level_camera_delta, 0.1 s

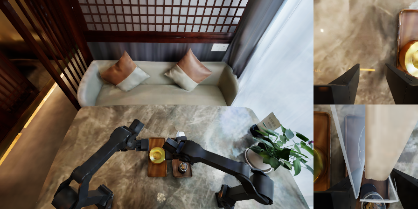R 159 758 260, 14 91 38, 99 -14 -1, 36. L -121 740 280, 2 98 19, 100 -2 1, 34. Camera 877, 1 78 63, 100 -2 0

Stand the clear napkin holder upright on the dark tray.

R500504500500500500464 L500500500500500500501
